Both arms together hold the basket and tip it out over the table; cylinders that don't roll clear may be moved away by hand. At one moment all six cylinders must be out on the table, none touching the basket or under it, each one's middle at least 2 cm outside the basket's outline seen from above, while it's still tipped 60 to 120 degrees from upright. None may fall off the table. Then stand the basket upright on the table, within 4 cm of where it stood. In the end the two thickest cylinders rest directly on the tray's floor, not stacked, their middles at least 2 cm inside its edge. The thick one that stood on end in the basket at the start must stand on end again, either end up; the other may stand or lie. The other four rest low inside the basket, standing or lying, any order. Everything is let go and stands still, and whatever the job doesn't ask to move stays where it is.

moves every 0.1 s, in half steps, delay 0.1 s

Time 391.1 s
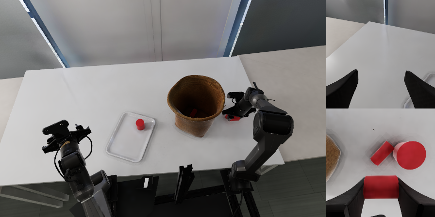C559 R584726378492599509599507512048 L397673335451550571585509552079

R516354518526510504490
R514356521528510503490
R502358524530512501490
R491358527532512499490
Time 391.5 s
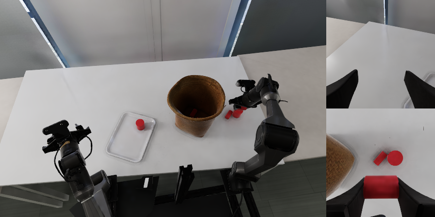C559 R585701382490596525599508508048 L397673335451550571585509552079

R467362529534512501490
R445368529534510505490
R417386525527506511490
R400402521521504514490
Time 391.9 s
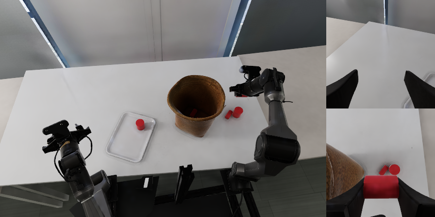C559 R580683387491591541600508503048 L397673335451550571585509552079

R399432511513502513490
R405452503507502513490
R414466500505502511490
R446472499503502506490
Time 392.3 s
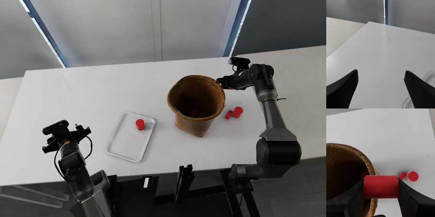C559 R561674390483587546598517503048 L397673335451550571585509552079

R446482497501500506490
R438490496497500506490
R426496493495498506490
R422508493491500505490
